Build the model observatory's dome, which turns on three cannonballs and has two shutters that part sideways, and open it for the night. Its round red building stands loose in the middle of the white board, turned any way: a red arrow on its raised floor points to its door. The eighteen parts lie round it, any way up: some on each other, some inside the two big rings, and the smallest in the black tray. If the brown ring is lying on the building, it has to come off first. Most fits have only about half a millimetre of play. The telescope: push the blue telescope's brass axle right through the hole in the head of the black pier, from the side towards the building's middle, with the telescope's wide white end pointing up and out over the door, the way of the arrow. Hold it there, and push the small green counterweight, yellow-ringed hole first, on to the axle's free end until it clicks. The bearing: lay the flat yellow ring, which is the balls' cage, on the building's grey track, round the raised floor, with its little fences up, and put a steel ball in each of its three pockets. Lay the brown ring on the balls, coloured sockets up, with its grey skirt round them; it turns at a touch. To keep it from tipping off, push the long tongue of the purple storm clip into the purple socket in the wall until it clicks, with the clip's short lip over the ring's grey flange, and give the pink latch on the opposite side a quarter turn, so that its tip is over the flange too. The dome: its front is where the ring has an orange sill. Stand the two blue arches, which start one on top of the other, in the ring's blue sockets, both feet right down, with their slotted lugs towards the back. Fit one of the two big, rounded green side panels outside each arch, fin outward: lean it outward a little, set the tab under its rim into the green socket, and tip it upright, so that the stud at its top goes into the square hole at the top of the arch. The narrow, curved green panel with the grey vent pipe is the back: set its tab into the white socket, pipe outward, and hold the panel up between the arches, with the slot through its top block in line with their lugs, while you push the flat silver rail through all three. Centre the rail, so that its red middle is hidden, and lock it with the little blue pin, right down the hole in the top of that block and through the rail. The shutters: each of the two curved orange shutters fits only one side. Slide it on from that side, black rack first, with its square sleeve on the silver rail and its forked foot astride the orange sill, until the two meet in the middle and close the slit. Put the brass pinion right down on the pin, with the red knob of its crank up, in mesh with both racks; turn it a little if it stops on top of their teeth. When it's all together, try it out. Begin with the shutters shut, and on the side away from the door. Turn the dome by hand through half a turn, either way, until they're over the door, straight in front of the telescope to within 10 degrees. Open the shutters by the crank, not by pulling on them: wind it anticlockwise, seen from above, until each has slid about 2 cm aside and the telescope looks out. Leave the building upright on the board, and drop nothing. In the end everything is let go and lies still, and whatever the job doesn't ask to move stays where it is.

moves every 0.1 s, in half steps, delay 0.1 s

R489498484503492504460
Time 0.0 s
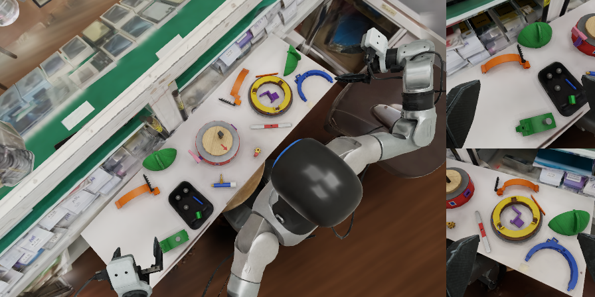C576 R576668350423560524533505594083e613657297 L447669234482558580597498523082e497658191

R477498466505484505460
R437506447512466510462
R402514437519450513480e501522485
R385524432523440512492e499524496
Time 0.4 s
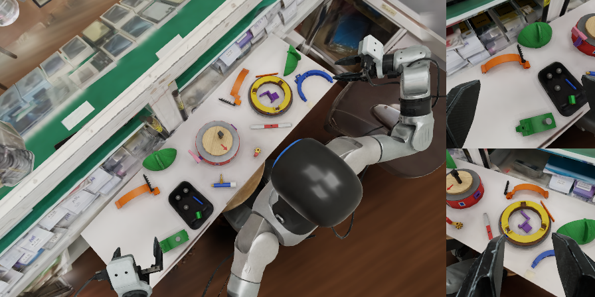C576 R571669344419555518523502597034e613660295 L447669234482558580597498523082e497658191

R382526429523436514500
R382522429529434515500
R386524426531434514500
R394524427535436512500
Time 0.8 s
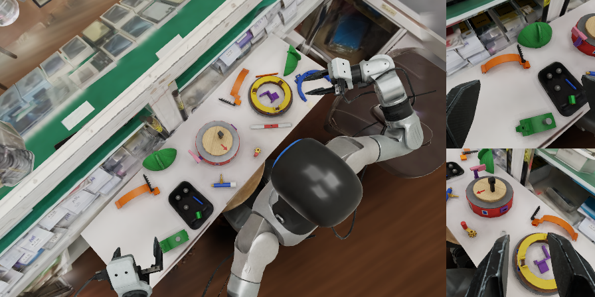C576 R550672333412547495486486598030e611666298 L447669234482558580597498523082e497658191

R403526427537436511500
R410528426538436509500
R416528424540438509500
R424530423540440509500
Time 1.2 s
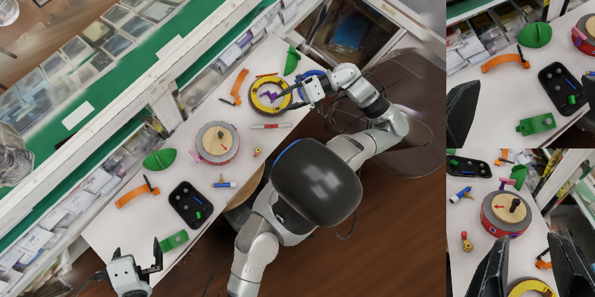C576 R533676322415545473454461580030e606670306 L447669234482558580597498523082e497658191

R428532422540440509500
R436534423542440508500
R442538421544440506500e440496558
R451542424544442506500e433502554
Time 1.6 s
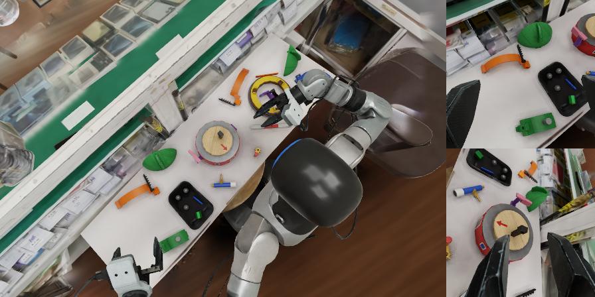C576 R519679310424549457435439545030e597671316 L447669234482558580597498523082e497658191

R455546425544442504500
R460548428545444503500
R464550430547444501500
R470554437549446501500
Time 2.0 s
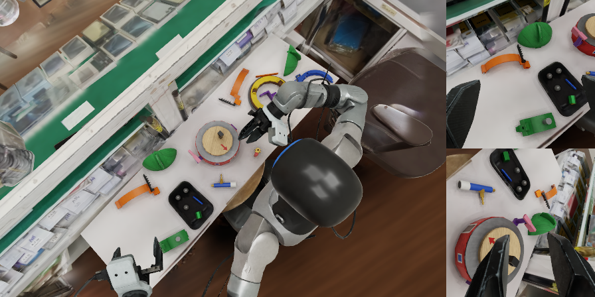C576 R510685297438559449430429502030e583672325 L447669234482558580597498523082e497658191

R472554440551444502500
R476558448553446502500
R476556450553446502500
R479558455553448500500
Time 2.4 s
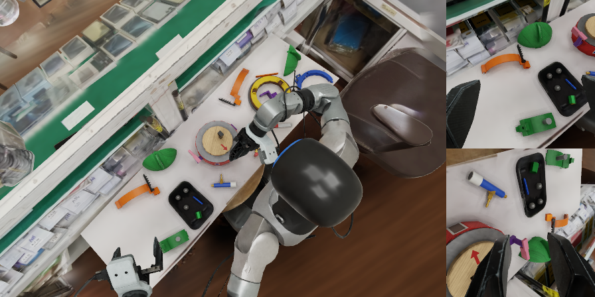C576 R504693287453573451439433459030e566675328 L447669234482558580597498523082e497658191

R480558459555448500500
R481560467555448500500
R480560469557448501500
R481562475557448499500
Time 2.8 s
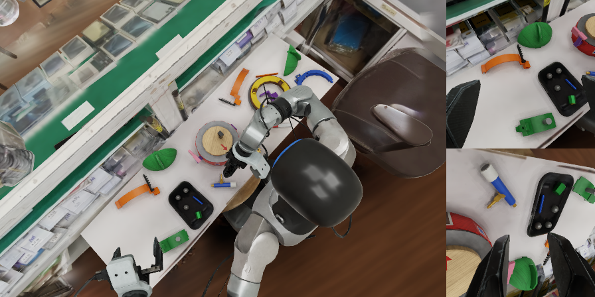C576 R500703279466587463459451423030e549674326 L447669234482558580597498523082e497658191

R481562477557448499500e414464464
R483560487553454498500e426462463
R484556491549458499500
R486548492540466498500
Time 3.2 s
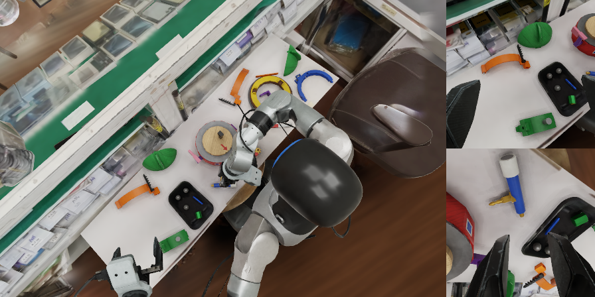C576 R496713274475595484485480403030e535669319 L447669234482558580597498523082e497658191

R485540497535472499500
R486532501526480499500
R488528502518484501500
R493516503511490502500
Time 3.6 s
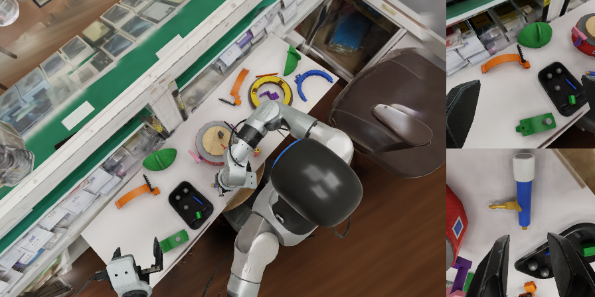C576 R494721273478597498500498400030e528668313 L447669234482558580597498523082e497658191

R494504503507494503500
R496498499
R497496496
R497496496
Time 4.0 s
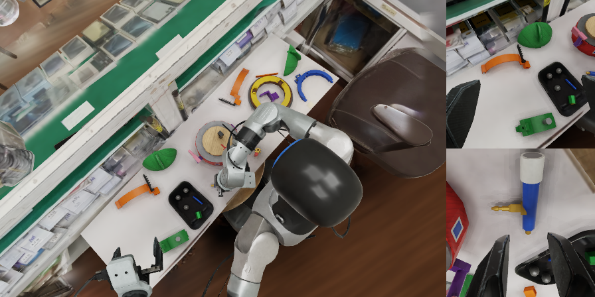C576 R494722274478597500502501400030e527669312 L447669234482558580597498523082e497658191

R497494496
R497496496
hold
hold
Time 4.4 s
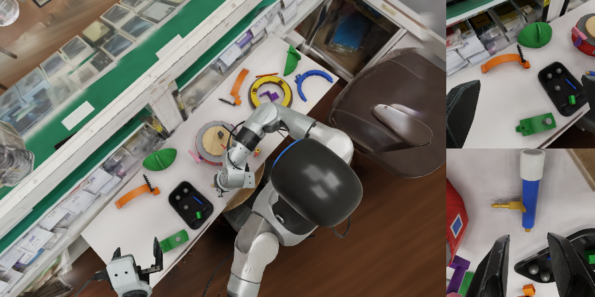C576 R494722274477597501503502400030e527668311 L447669234482558580597498523082e497658191

hold
hold
R498514498
R496526499498500500500
R494532501
